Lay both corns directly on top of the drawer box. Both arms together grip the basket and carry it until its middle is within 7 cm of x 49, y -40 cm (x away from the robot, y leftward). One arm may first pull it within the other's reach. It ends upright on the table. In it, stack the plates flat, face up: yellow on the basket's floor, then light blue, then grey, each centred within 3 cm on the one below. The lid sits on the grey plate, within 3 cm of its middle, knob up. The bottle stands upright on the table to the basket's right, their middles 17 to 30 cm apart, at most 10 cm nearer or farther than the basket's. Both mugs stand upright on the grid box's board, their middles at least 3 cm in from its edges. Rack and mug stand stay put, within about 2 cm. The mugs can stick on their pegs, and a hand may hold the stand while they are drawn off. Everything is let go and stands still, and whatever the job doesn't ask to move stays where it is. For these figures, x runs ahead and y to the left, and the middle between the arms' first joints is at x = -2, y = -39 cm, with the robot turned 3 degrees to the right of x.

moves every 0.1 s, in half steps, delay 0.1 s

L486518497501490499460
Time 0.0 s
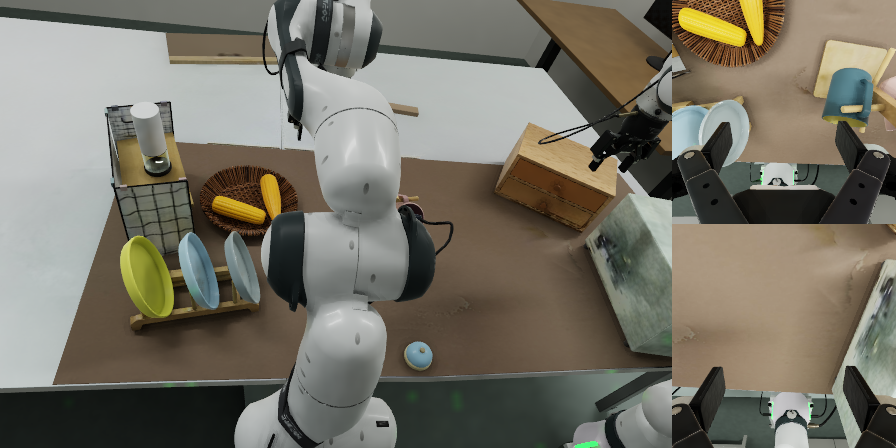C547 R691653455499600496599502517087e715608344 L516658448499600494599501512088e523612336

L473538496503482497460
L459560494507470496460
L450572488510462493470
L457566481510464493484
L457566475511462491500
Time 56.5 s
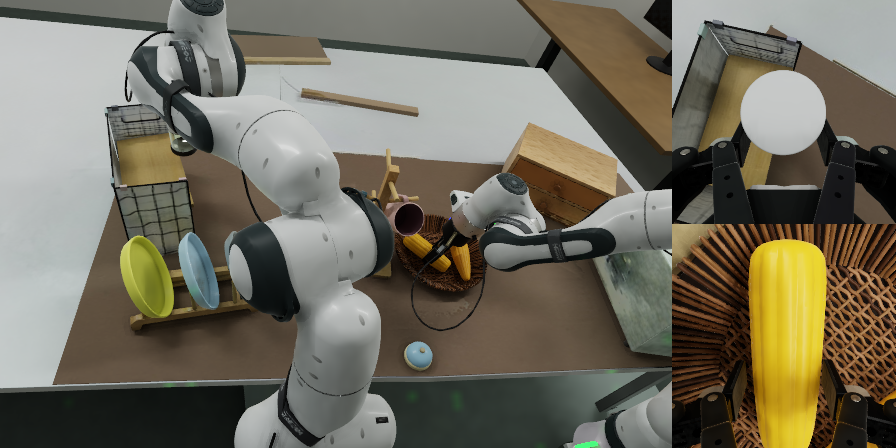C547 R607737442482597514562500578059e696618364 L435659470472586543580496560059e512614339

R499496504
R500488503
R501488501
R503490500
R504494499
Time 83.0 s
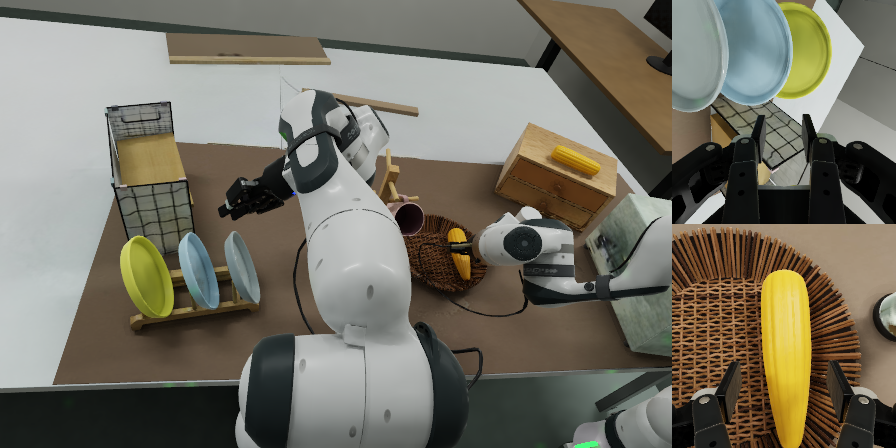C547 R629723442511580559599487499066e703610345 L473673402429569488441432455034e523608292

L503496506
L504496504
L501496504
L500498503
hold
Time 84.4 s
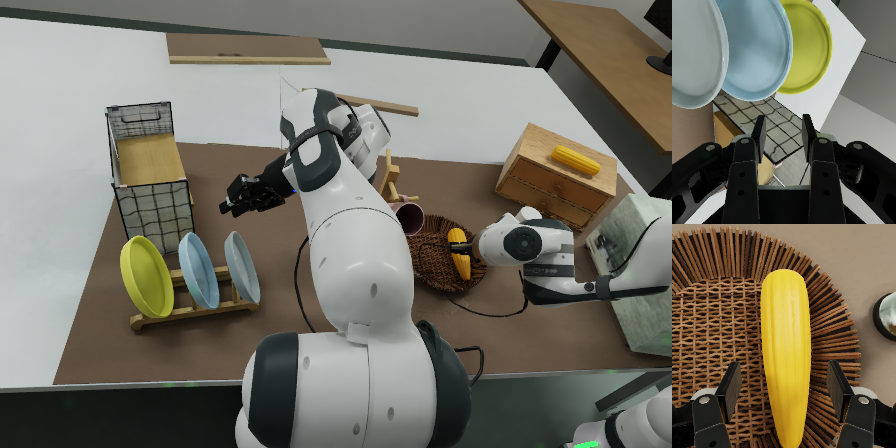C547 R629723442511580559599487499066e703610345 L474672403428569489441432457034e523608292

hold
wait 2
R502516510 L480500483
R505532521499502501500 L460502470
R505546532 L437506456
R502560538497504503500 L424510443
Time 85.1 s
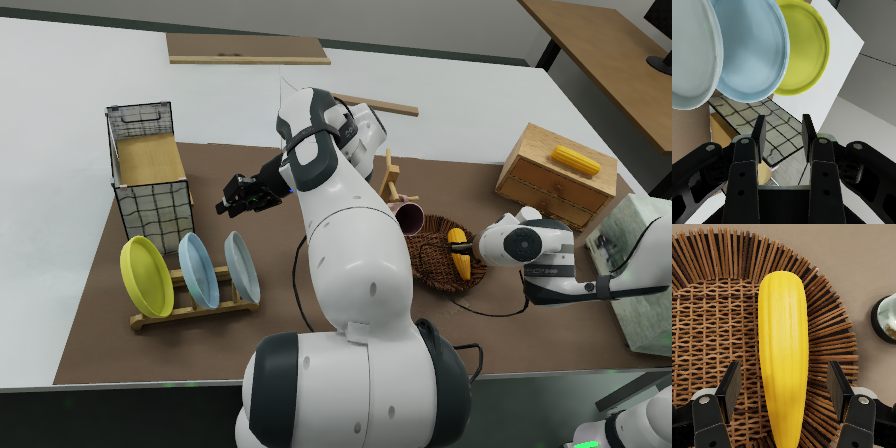C547 R630724443511579560599486499066e703610345 L471672402428569487442431456034e523608292

R498566542496506504500 L424514441
R491558541496504504500 L424524441504508499500
R485550538496504504500 L427530440504508499500
R482542536 L430536443504510499500
R484530529 L434544445504510499500
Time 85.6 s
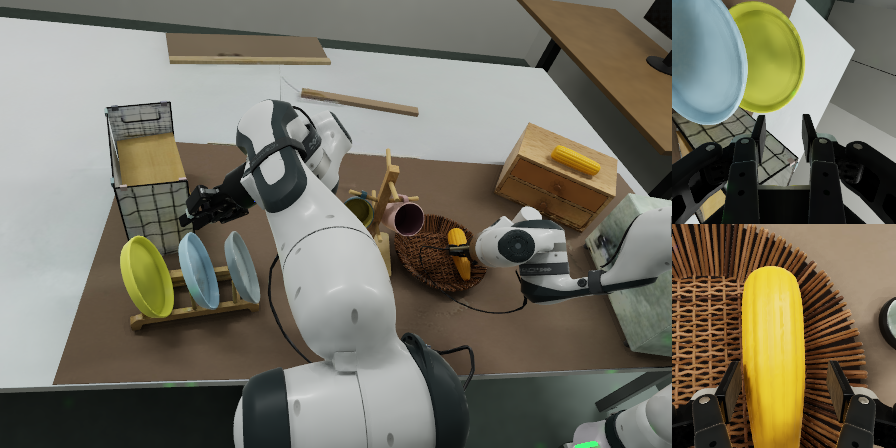C547 R632732447512580559599486498066e701612352 L455674392429568485443431456034e522609286

R483522523 L440548450504510499500
R483514517 L448548456504508499500
R486510514 L460542464503508497500
R486510514 L470538474503508497500
R488510513 L478532479504508499500
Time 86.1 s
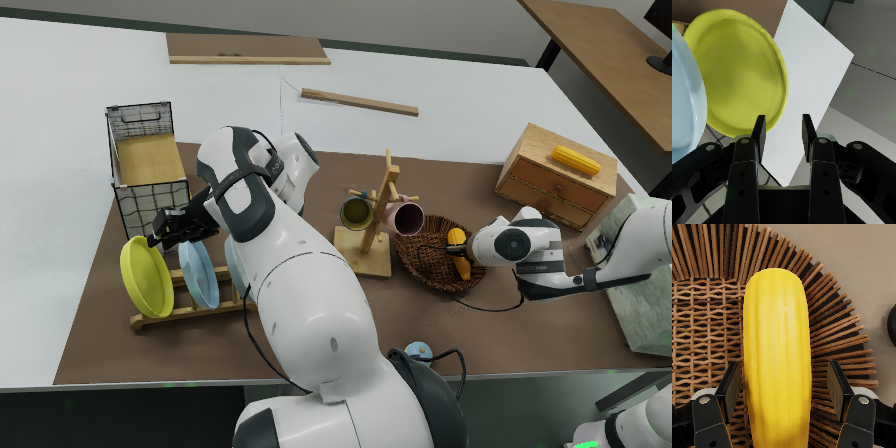C547 R632734449512580558599486498066e700613356 L443681383429569485443431456034e522611280

R489512512 L483528483504508499500e490512468
R490510507 L487526488504508499500e488512469
R493508504 L491524489504508499500
R496502501 L496522493506508497500
L497522494506508497500
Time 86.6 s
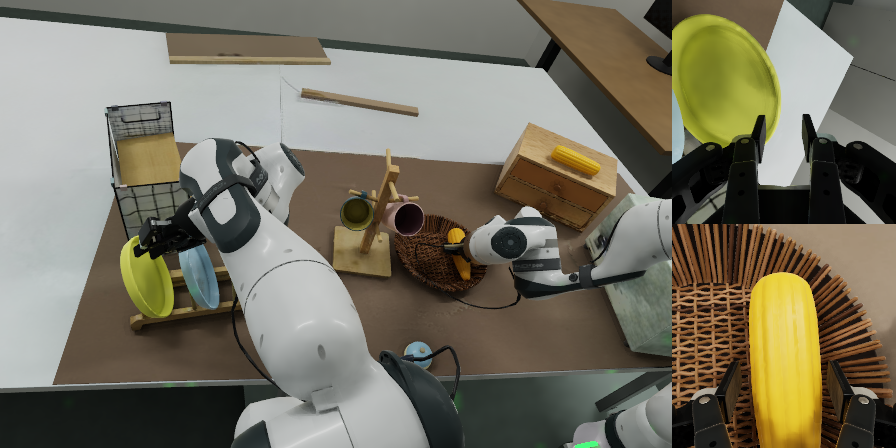C547 R630736451512581558599488497066e700614358 L438684380429568485443430456034e521611279

R500496497 L499522496506508497500
R501496496 L499520496504508499500
R501496496 L504516499504508499500
R503496497 L506514500504508499500
R504496499 L509510503506508500500
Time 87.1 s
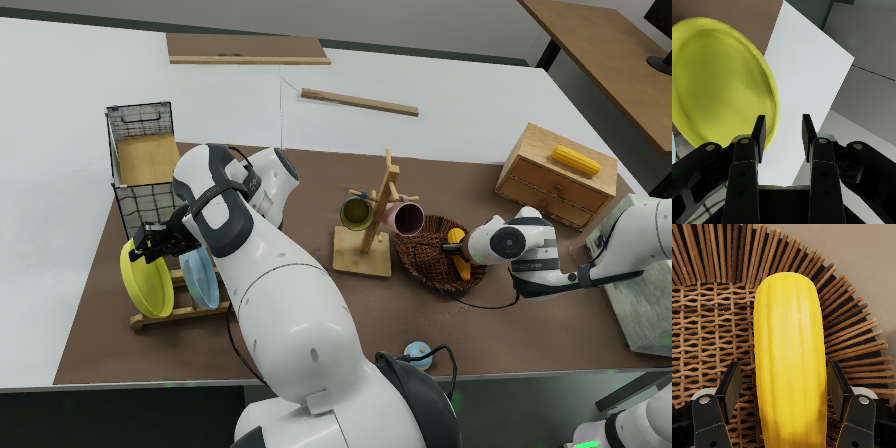C547 R630736451511581558599488497066e699614358 L436686379429568485443431457034e521611278

R504496499 L509510503507508498500
R504496499 L509510503507508498500
R504496499 L507510501506506497500
R504496499 L507510498504506499500
R504496499 L506506500
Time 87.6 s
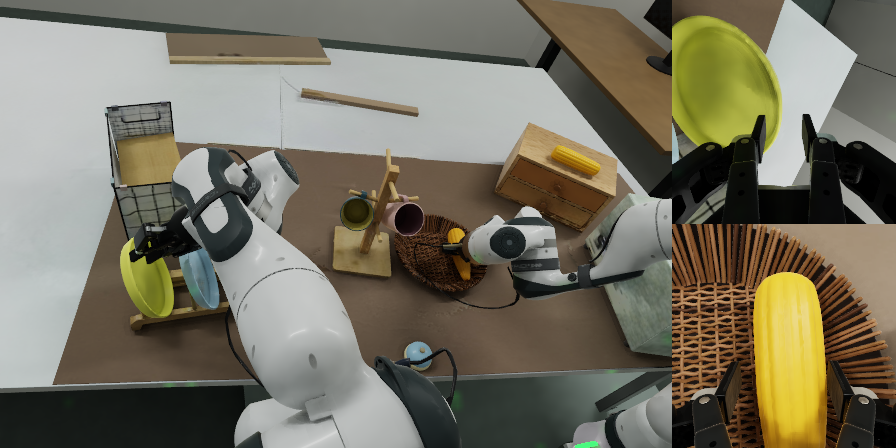C547 R630736451511581558599488497066e699614358 L437687379429569487442431457034e521612277

R504498499 L506502503
R504498496 L506500503
R504500496 L501500504
R504502496
R504502496
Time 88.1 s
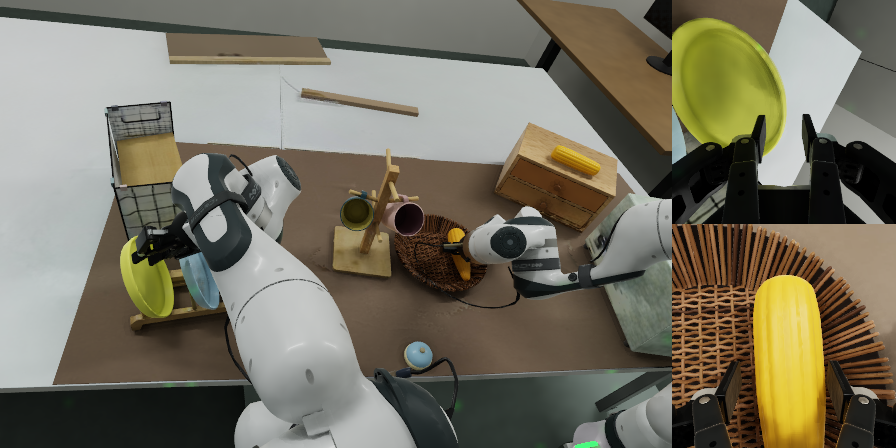C547 R630735451511581558599488497066e699614358 L438688379429569490440432457034e520613275

hold
hold
hold
hold
hold
R500500500500500500460 L486508500
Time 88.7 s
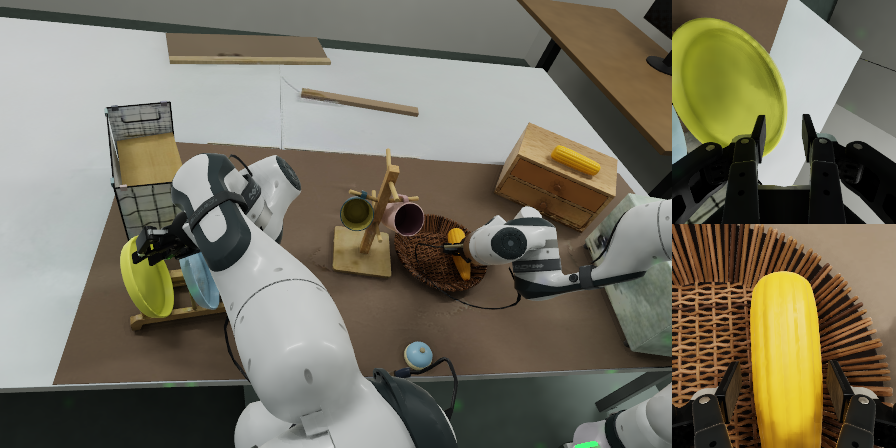C547 R630736450512581558599488497066e700614358 L438688379429569490440432457034e520613275

R500500500500500500460 L476516499
R500500500500500500460 L469522501
R500500500500500500460 L468524502
R500500500500500500460 L472522503
R499500501500500500460 L475518503
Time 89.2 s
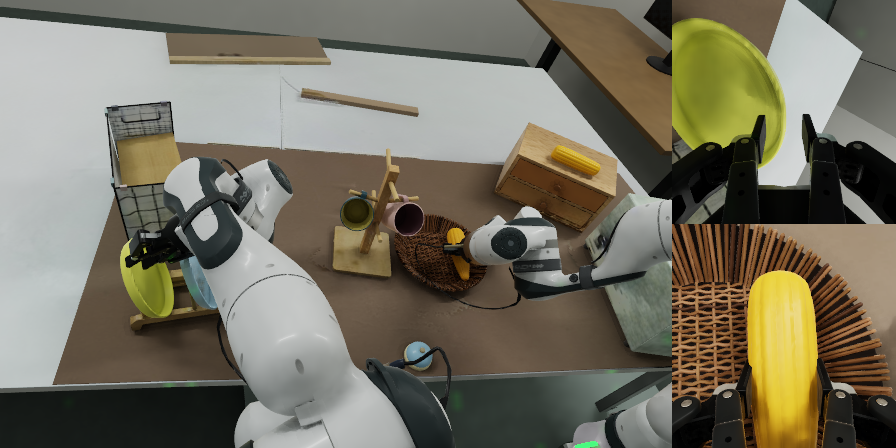C547 R630736450512581558599488497045e700614357 L434691378429569489440432458034e519612277

R499500501500500500460 L477512503
L479510502
L479510502
L479512502
L480510500
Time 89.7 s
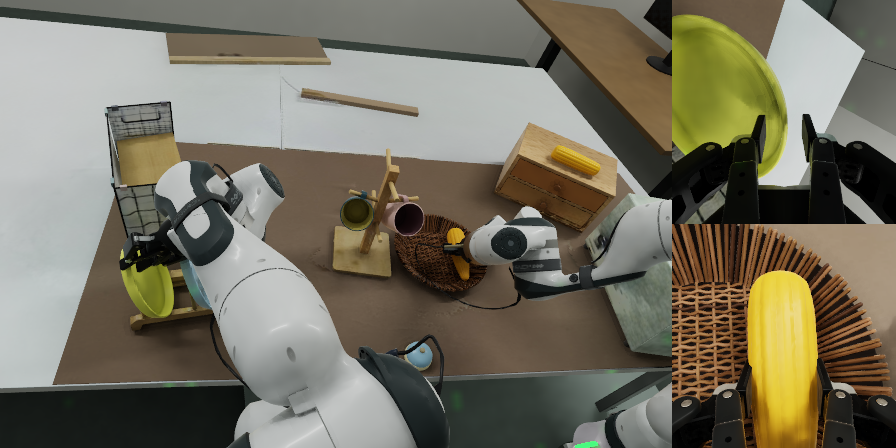C547 R630736450512581558599488497045e700614357 L431694378429569489440431459034e518611279

L486506500
L489502500
L490500502
L492498500
L492498500
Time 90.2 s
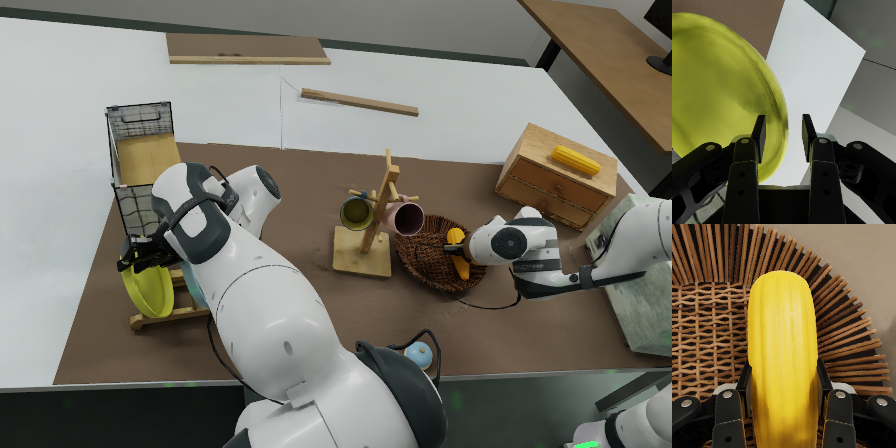C547 R630736450512581558599488497045e700614357 L430695378429569489440431459034e518611280

L494498500
hold
hold
hold
hold
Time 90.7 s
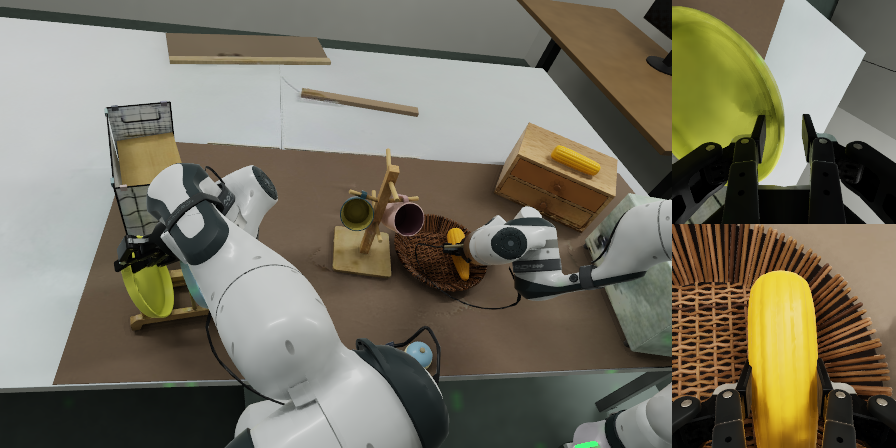C547 R630735450512581558599488497045e700614357 L429695378429569489441432457034e519611281

hold
hold
hold
hold
R499478501 L499500499499500499466
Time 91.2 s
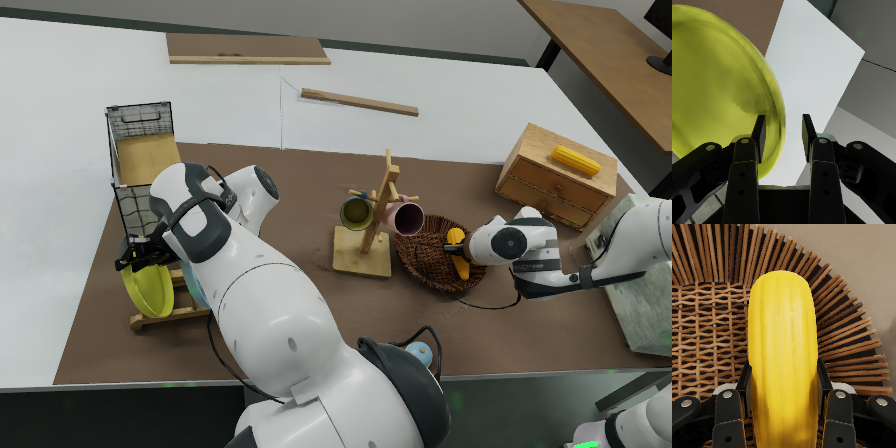C547 R630735450512581558599488497045e700614357 L429695379428569489441432457034e519611281

R499456501 L499500499499500499466
R504428504 L500500500499500499466
R510408504499502499490 L501502499499500499480
R514412503 L501502499499500499493
R529414514500504497490 L501502499499500499493
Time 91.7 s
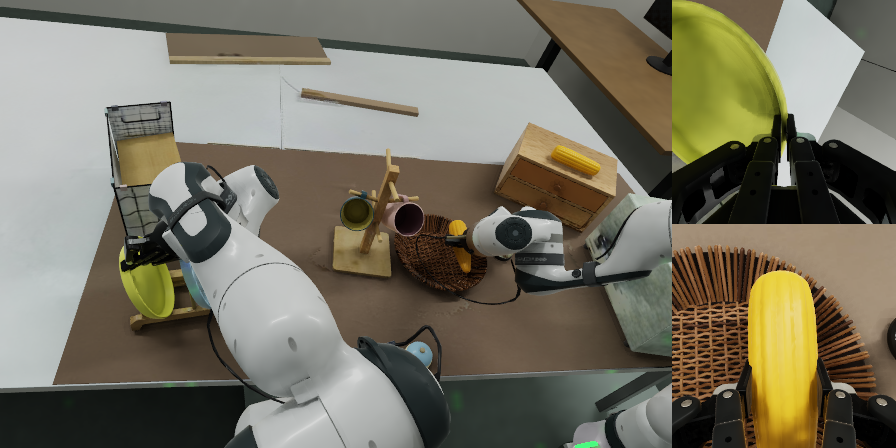C547 R629727452511580558599489496045e701612354 L429695379428569489441432457007e519611281

R539422526499506499490 L501502499499500499493
R547426537499506499490
R540446530
R542448535497506500490
R542446537497506500490
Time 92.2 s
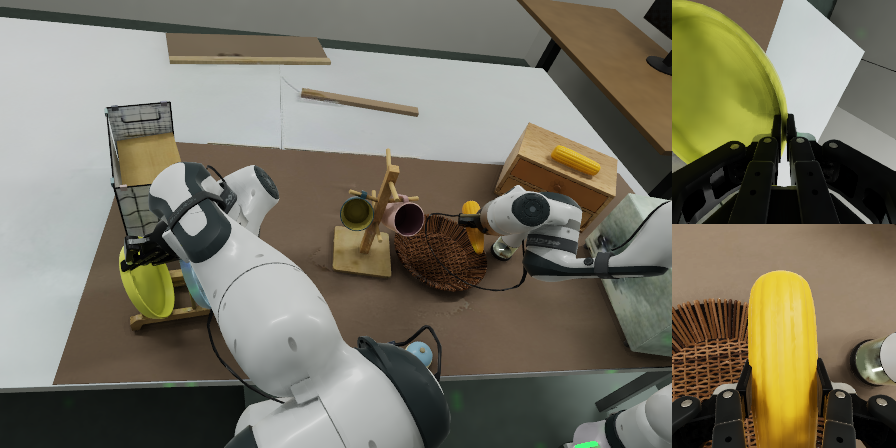C547 R635712458513579560599490492045e704610347 L429695379428569489441432457007e519611281

R546438544497508500490
R537448536496506499490
R540448539496506499490 L506488500497500503493
R543450542494506500490 L510476501497500506493
R549444550496508501490 L514462503496500510493
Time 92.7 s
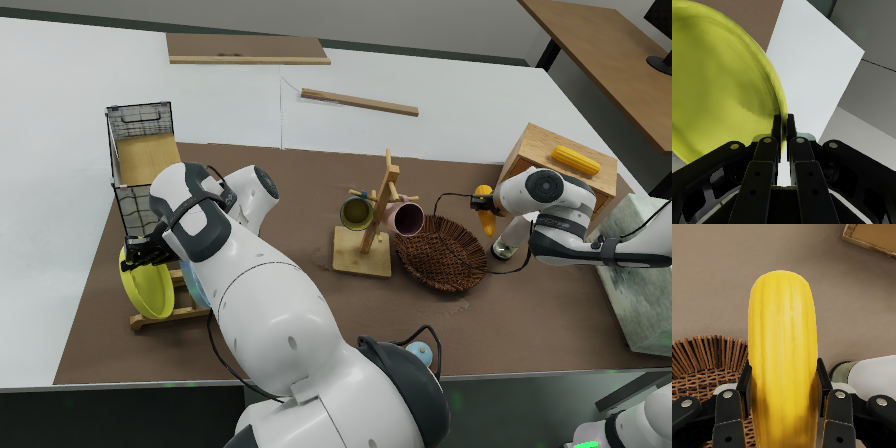C547 R641702466515579559599491488045e706609346 L429694379428569488441431458007e519611281

R540456542496506501490 L514464503497500509493
R543460544497506500490 L514452503500500508493
R545464549496506501490 L511442500500500508493
R552462558496508501490 L513430498500498508493
R542472549496506501490 L514442497500500506493
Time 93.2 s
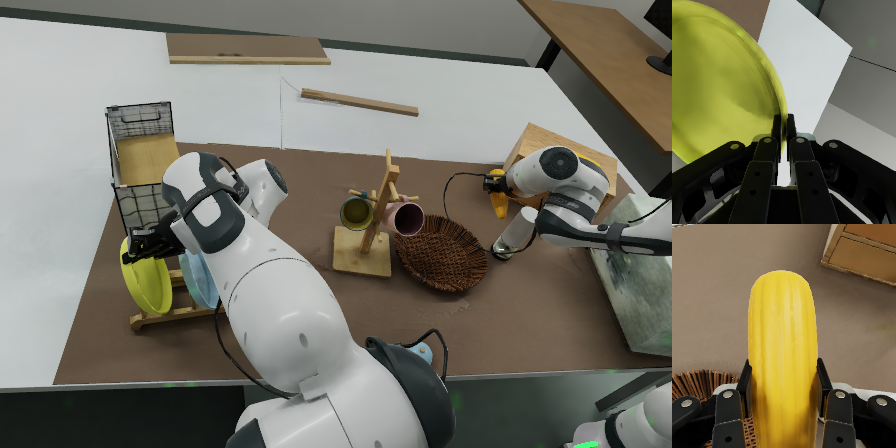C547 R648694475516579559598492483045e707609346 L430689380425565487445427459007e520611281

R542478554494506500490 L510430496
R542484560493506502490 L506418494
R548486571493506502490 L504402493
R538492562494504503490 L506418494e489516462
R541498564494506503490 L506414494e487516462
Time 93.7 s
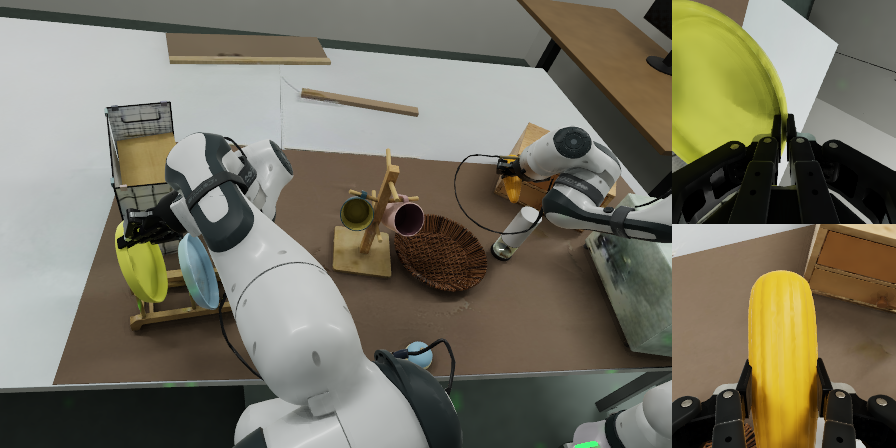C547 R658688485519579559597493478045e708610349 L429676380424563486446426460007e521611278

R542500569494506503490 L506414494
R548500577494506503490 L504406496
R538502564494504503490 L503424494
R541502567494504503490 L514424491
R541502570493504504490 L528422488
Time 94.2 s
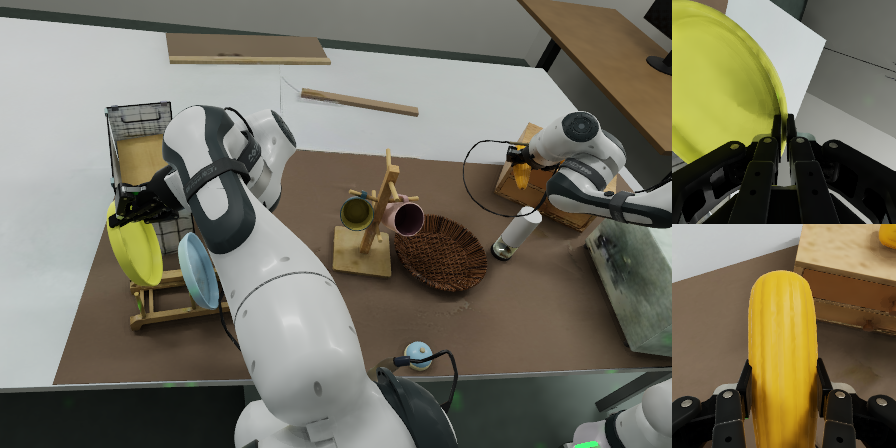C547 R666686496521579558596494473045e709611355 L429661379423563486446426460007e520613275

R548498580493506504490 L538412487e480516466
R538502564494504503490 L535428489e475516468
R541502570494504503490 L551438485
R542504571494506503490 L565448479
R548502580494506503490 L579450473
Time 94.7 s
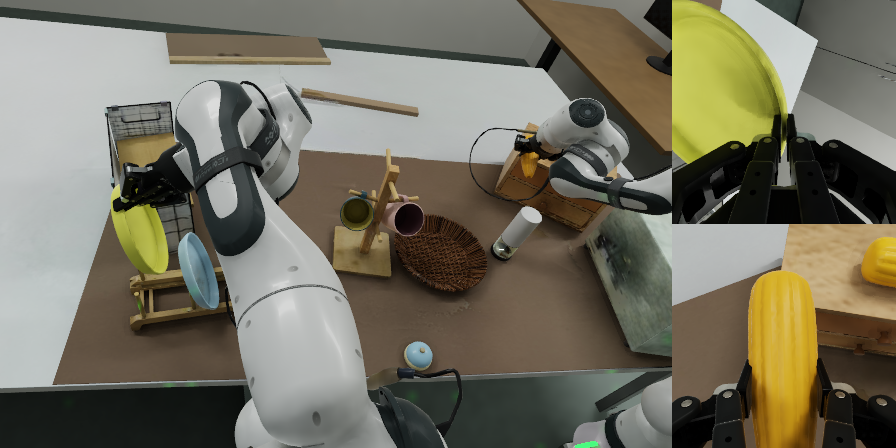C547 R675684507522579557595496469045e710614362 L434649378424563486446426460007e518614272

R539504566494504503490 L565458476e477524461
R541506570493504504490 L569460475e472524459
R544508573494506506490 L573462473
R551506583494506506490 L583460472
R539508569496504504490 L567466476507500501493
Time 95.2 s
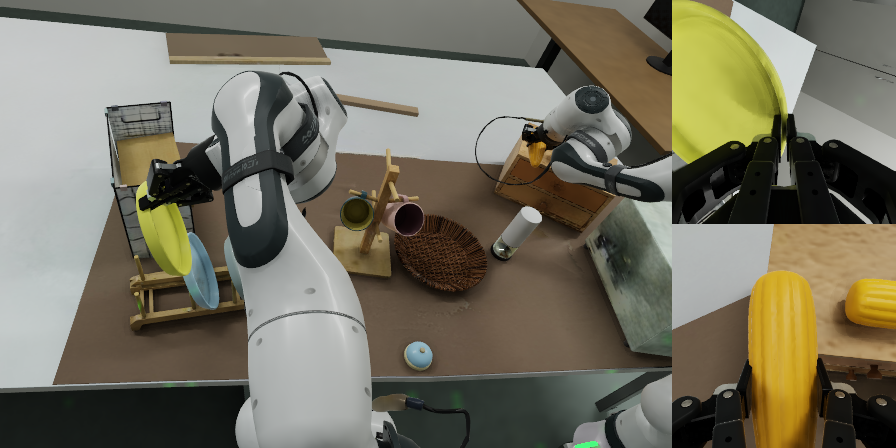C547 R685682519524579556593497464045e710619371 L448642374424563486445426461007e516617267

R541512573494504503490 L572468477507498501493e473518476
R542514574494504503490 L576472476508496500493e469516481
R548514583496506504490 L589474477510494498493
R539514569496504504490 L570478482510496498493
R541516573496504504490 L575484483511494500493
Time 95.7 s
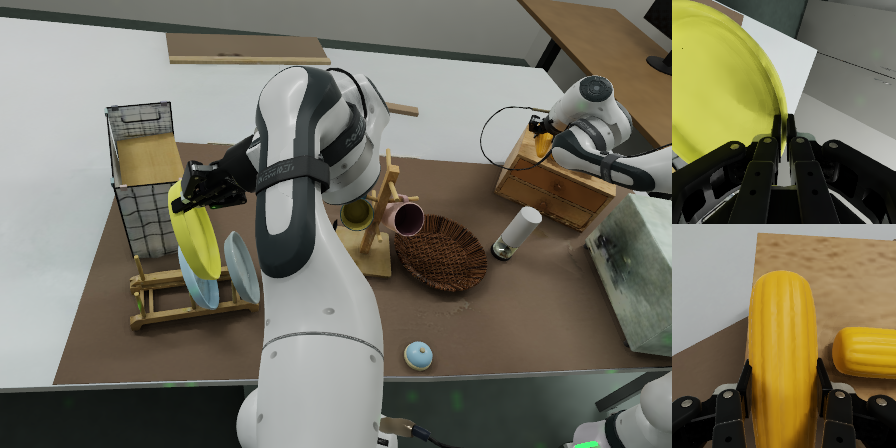C547 R693682529526579555591498460045e711624379 L461638371424564486445426461007e514619264

R544518576494504506490 L577490483513492498493e479504499
R548516583494504506490 L592494483513490498493e477502503
R539516569496502504490 L572494486511492500493
R532522562496502504490 L573500490513490498493
R525528552 L578508492514486497493
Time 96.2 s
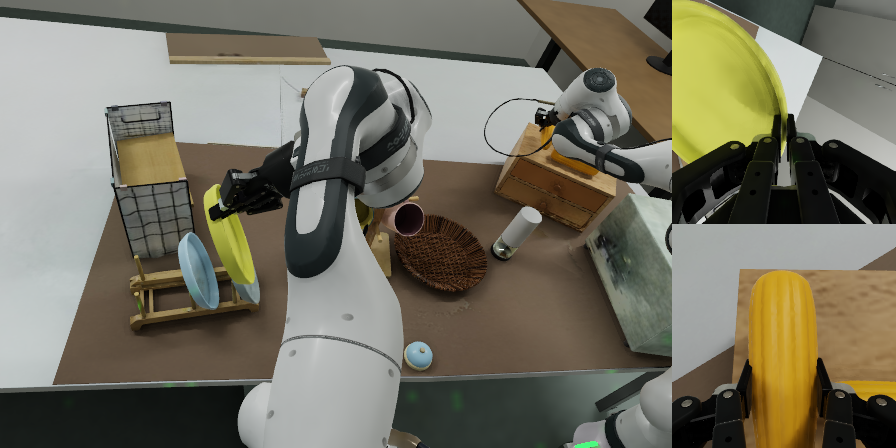C547 R701683540528580554590499456045e712632389 L475637369426566486445428458007e513619264

R523530548496502504490 L588514493515484495493
R516526538 L568508496514486497493
R512532528 L569512500514486497493
R506538517 L574520502515484495493
R503544511 L585528501517482494493
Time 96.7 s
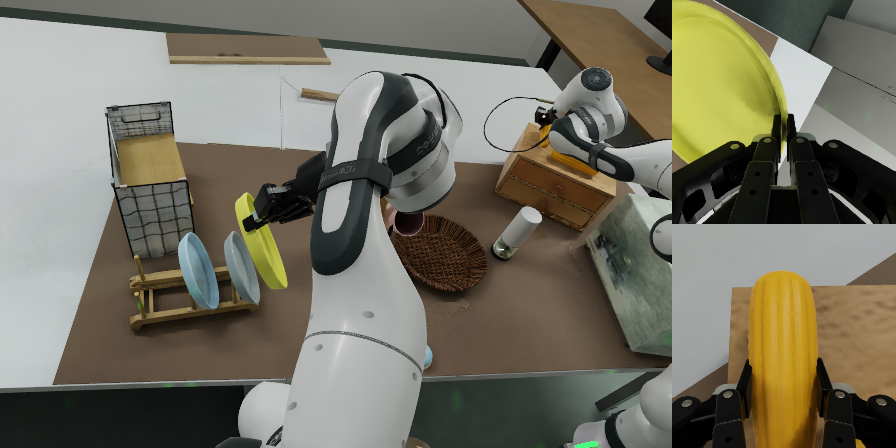C547 R704687546528580553589499454045e712639394 L489641368430570487444434451007e514618265

R503538508 L565518502514484497493
R503534508 L565520502514484500493
R503530508 L571524502516482498493
R500530508 L582530501517480494493
R500526508 L564522500514484497493
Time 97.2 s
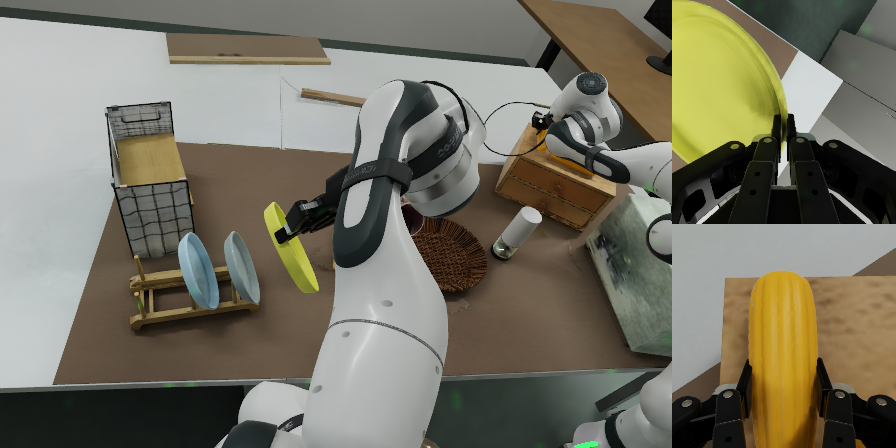C547 R705691546529581551589498454045e712640395 L502647369434574486445440443007e516617268

R500522508 L564522503514484497493
R502518507 L571526504517482497493
R502514507 L582532507518480495493
R500514506 L565522507516484498493e499490518
R500514506 L567524512517486497493e499490521
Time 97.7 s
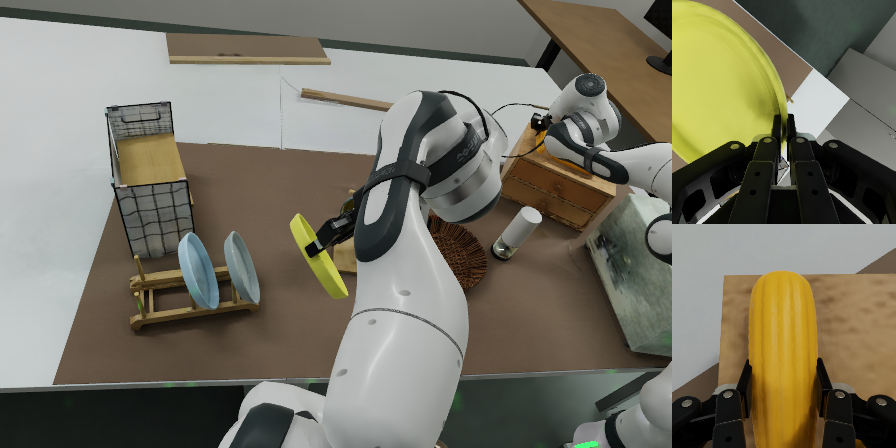C547 R705693547528581552589498454045e712641396 L516653368438577485447445435007e518615270

R501514504 L571528513518484495493
R500512503 L582534513520482494493
R500508500 L565524513518486495493
R499508499499498501521 L568526513518486495493
R499508499499498501521 L572530514520484494493
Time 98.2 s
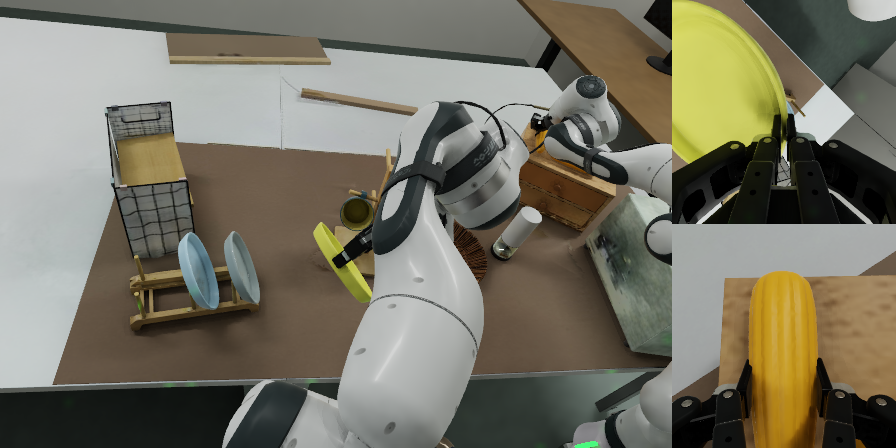C547 R705693548527581553589500454045e712641396 L528659369442580486450451429007e520613274

R500508497500498500521 L584536514520482494493
R500506497500498500514 L565526513517484497493
L567528514517484497493
R503490500 L572530514518484495493
R501488499 L584536514521482493493
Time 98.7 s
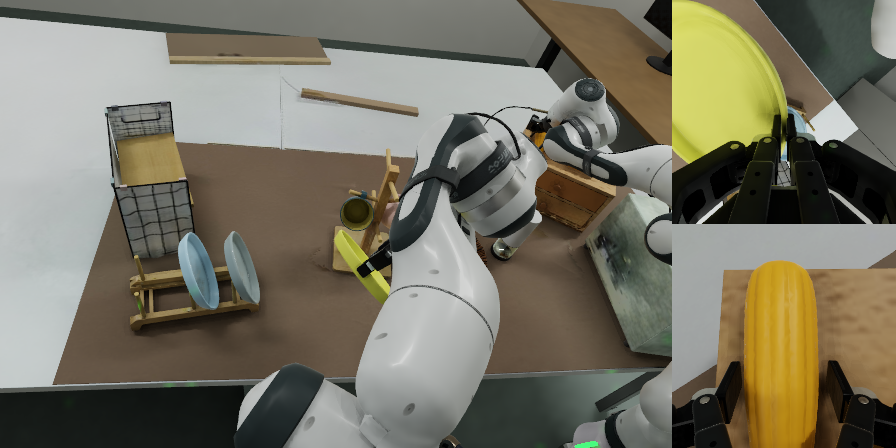C547 R705696548526581552589500455066e712641396 L541666370446583487453458422007e522612276

R501488499 L567526512518484495493
R500490497 L567528512518484495493
R500490497 L571530513517482494493
R500494497 L584536514518482493493
L565528513515484495493
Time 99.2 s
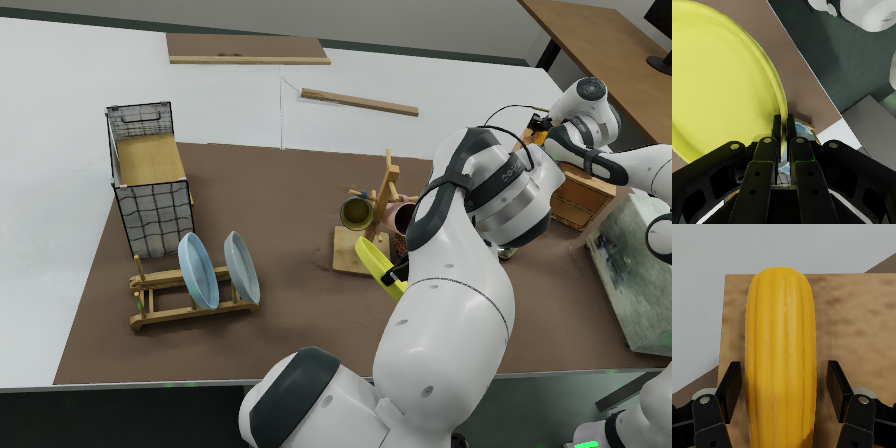C547 R705694548526581553589501455066e712641396 L556673371452587490458467416007e524611280

L568530513517484494493
R500504497 L574532513518482493493
R500504497 L584536514520480491493
R500504497 L567526512517484494493
L568530516517482494493
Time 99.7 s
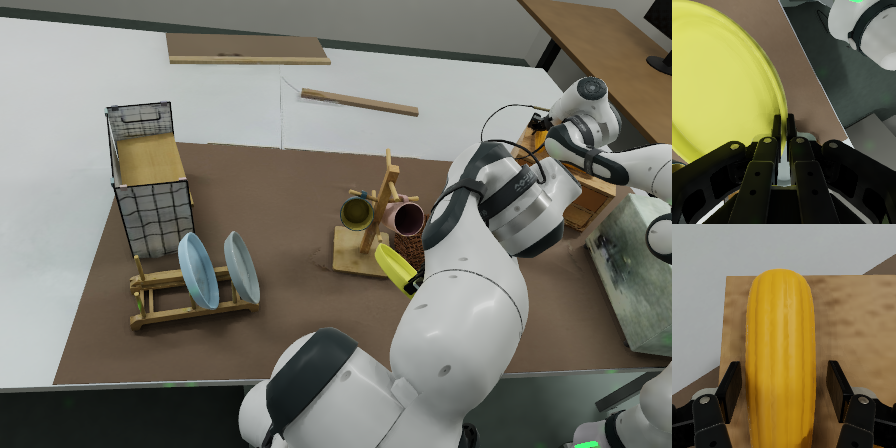C547 R705694548526581553589501455066e712641396 L568679372456589492462474411007e527610284

L572534520518480493493
L584540523520478491493
L565530519517482494493
L564532523517480494493
L568536530518478493493
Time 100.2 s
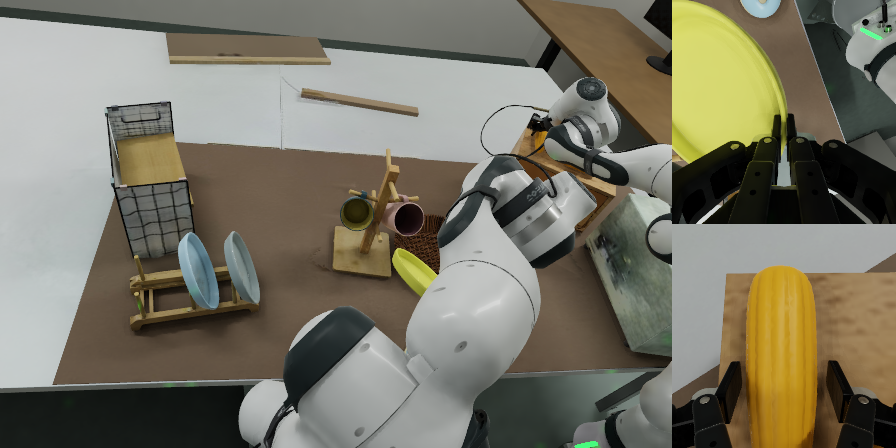C547 R704694548526581553590501455066e712641396 L580685375460592496467482407007e530608289

L577542535521476490493
L561532529517480491493
L560536533517478491493
L560536541520476488493
L569542550522474488493
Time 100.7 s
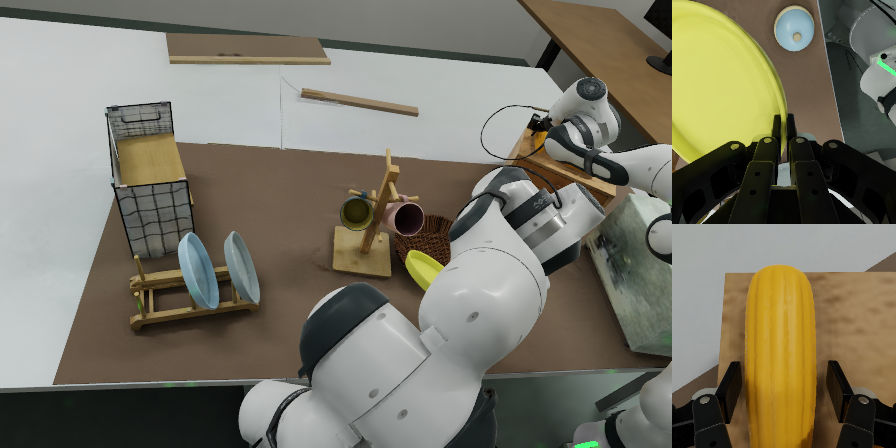C547 R705695547526581553589500455066e712641396 L592692379465594501475491404007e533608295

L552532542518478490493
L550536549520478491493
L549538559522476491493
L554542568527474490493
L541532559523480494493
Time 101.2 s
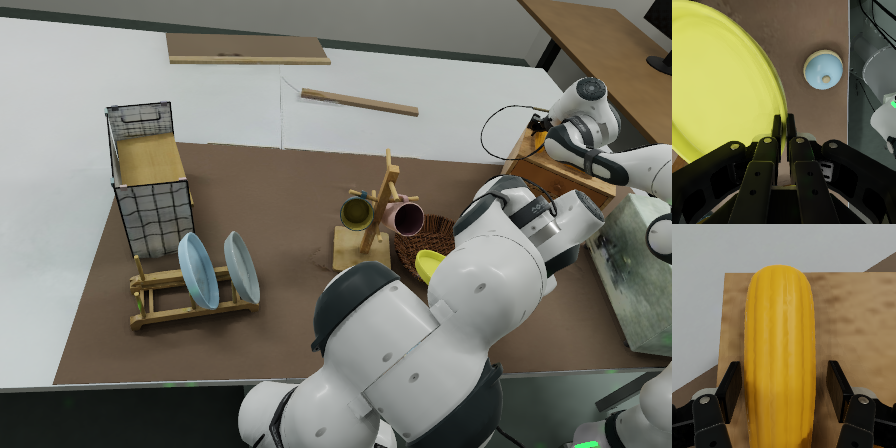C547 R705695547526581553589500455066e712641396 L604701386474596506488503401007e536607303

L538534564523478494493
L538536573524476492493
L543540583527474490493
L532532567522480491493
L532534570522478491493
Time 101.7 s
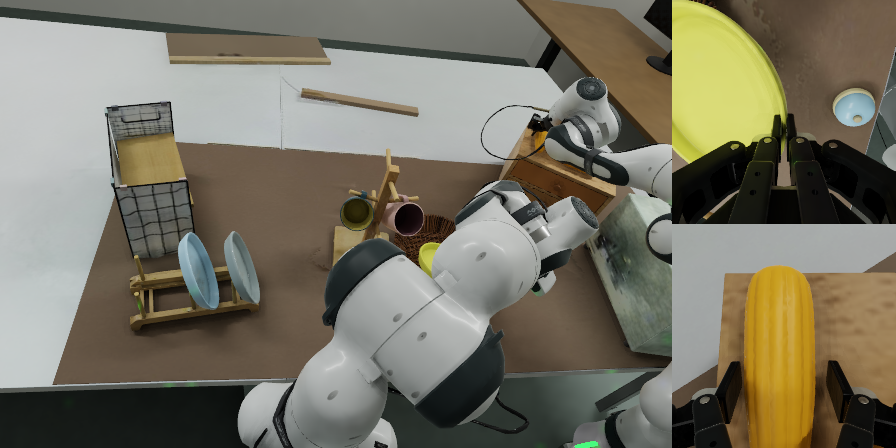C547 R705694547526581553589500455066e712641396 L611708395478597513498513401007e539608312

L531534577524476490493
L536538587527474487493
L528528569521480490493
L527532573521480490493
L524530579522478488493
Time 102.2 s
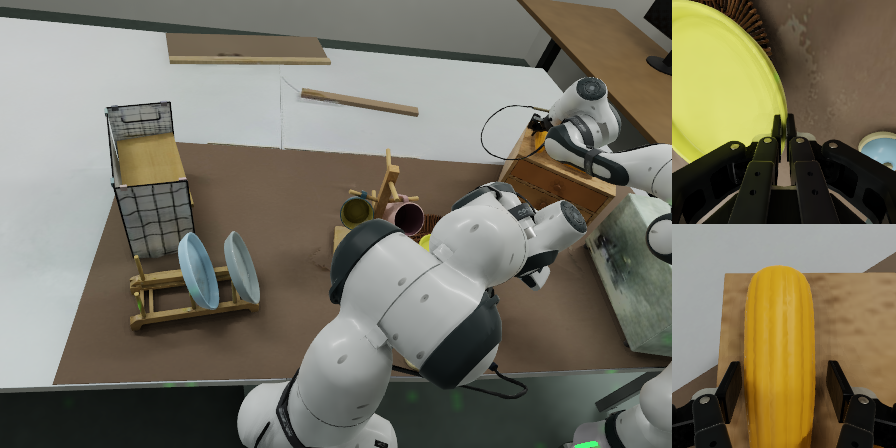C547 R705694547526581553589500455066e712640396 L616715406482596520511522403007e541610322

L523530583525478488493
L518528576522480488493
L515524568518482490493
L514516558517484491493
L512510551515486493493
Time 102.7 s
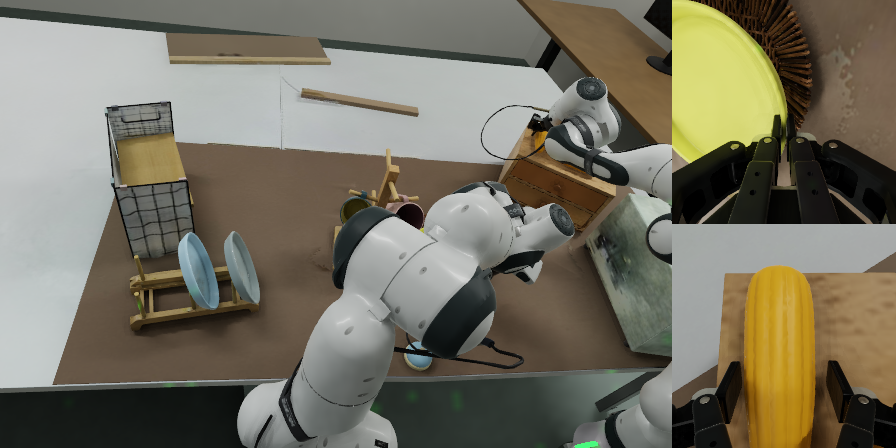C547 R705694547526581553589500455066e712640396 L619722418485595527522530407007e542612331

L511506544515488493493
L511504538514490494493
L508502535514492494493
L508502532513492496493
L509502531513492496493
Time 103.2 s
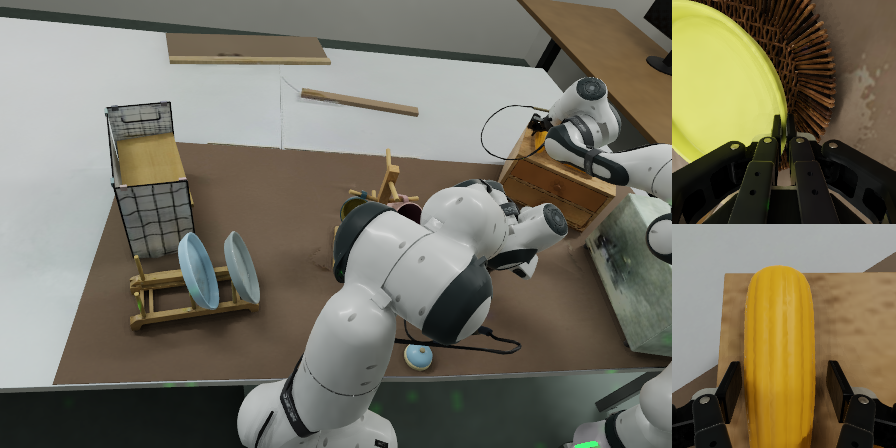C547 R705694547526581553589500455066e712640396 L620724423486594530527533410007e543614336

L508500530513492496493
L508498524511494497493
L507496518511496497493
L507494513510496498493
L506492511510496498493
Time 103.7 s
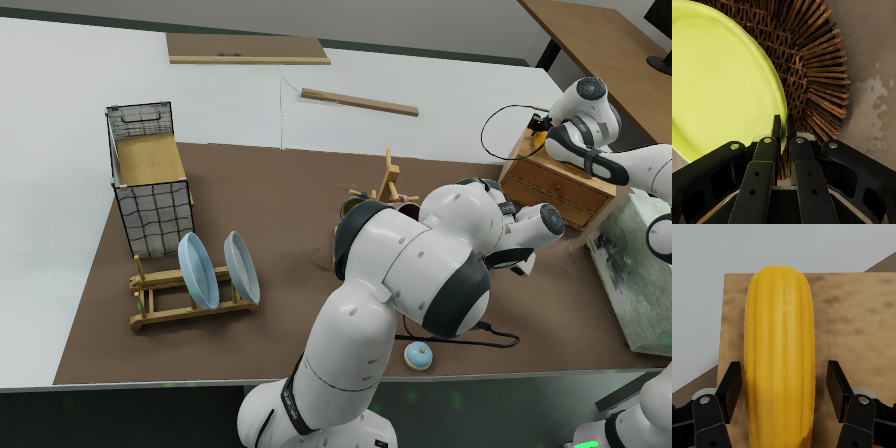C547 R705694547526581553589500455066e712640396 L620726426487594532530534411007e543615338

L506492511508498497493
L504492513508498497493
L503492508507498498493
L500494506
L501496501
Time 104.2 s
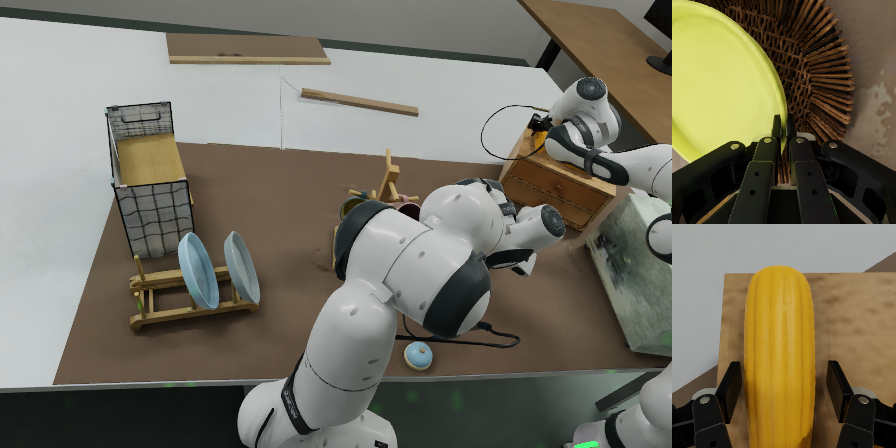C547 R705694547526581553589500455066e712640396 L621725427487593534531537412007e544615338

hold
hold
L497498500
L497498500
L497498500
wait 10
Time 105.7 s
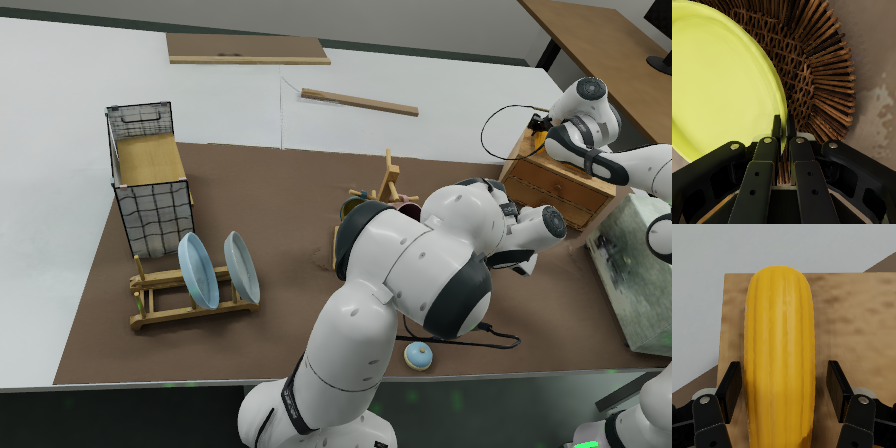C547 R705694547526581553589500455066e712640396 L621724427487593535531538413007e544615338

hold
L497518497
L497532497
L497534497
L501540499
L506540500
L508540500
L511538500
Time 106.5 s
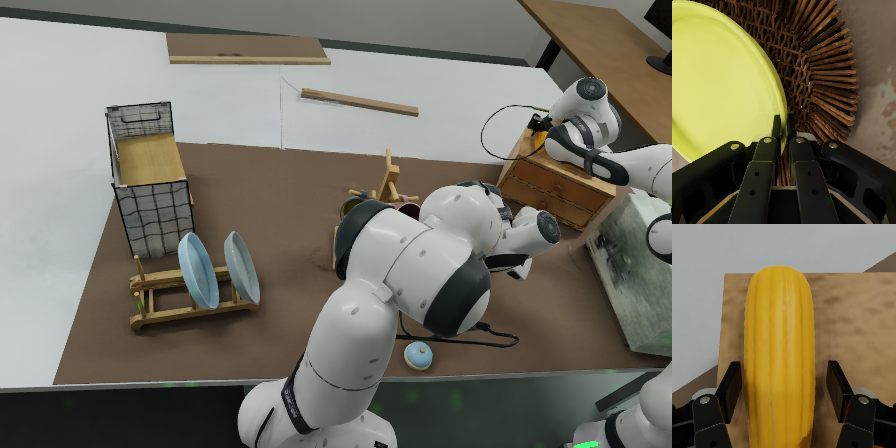C547 R705694547526581553589500455066e712640396 L620728427486593535530538412007e544615339

L511530500
L511530500
L511528500
L511530500
L511526500
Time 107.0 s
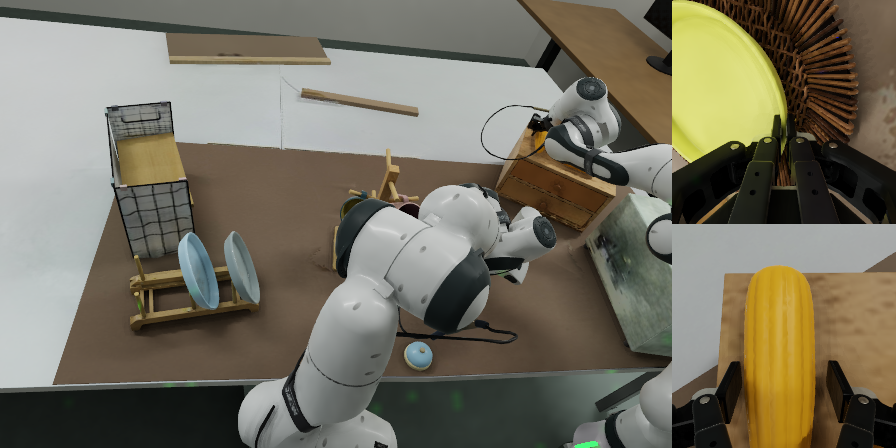C547 R705694547526581553589500455066e712640396 L620732427487593535530538412007e544616340

L510522501
L510518501500498497514
L510514501500498497514
L508512500500498497514
L506508500500498500506
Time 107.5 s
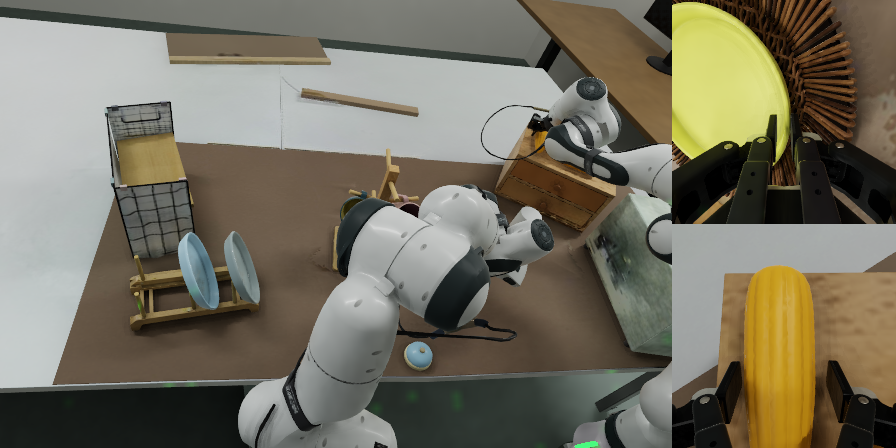C547 R705694547526581553589500455066e712640396 L620734427487593535530538412018e545617342

L504506501
L504502501
hold
L501498504
hold
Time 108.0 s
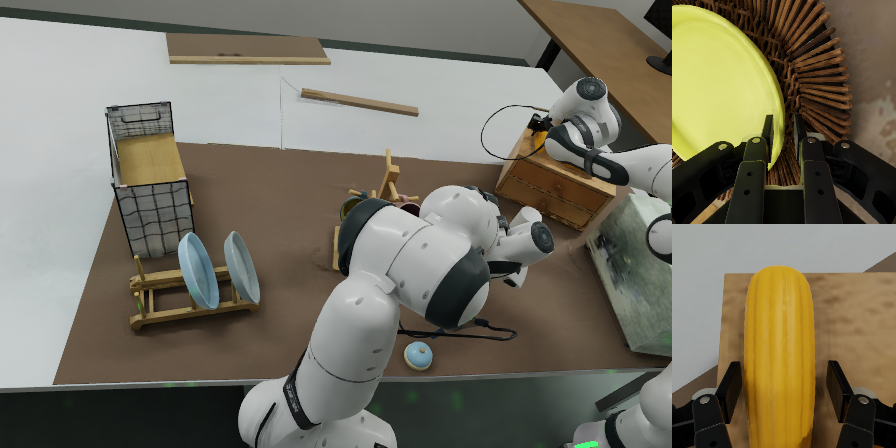C547 R705694547526581553589500455066e712640396 L621735427487593535531538413021e545618342

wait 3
L497500497
L497498497
L497498497
hold
hold
